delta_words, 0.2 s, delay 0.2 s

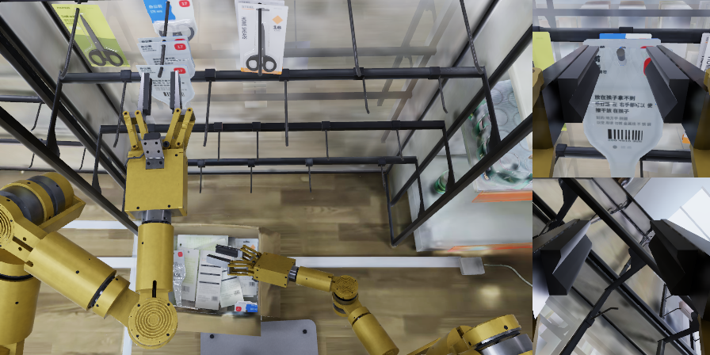R -160 1311 255, -94 19 27, -32 -71 -63, 43. L -179 657 409, -5 2 100, 100 0 5, 34. Camera 1909, -1 94 35, 100 1 0

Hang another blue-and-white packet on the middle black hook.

R open 1 L left 2 down 2 away 21 tipaway 0 close 1
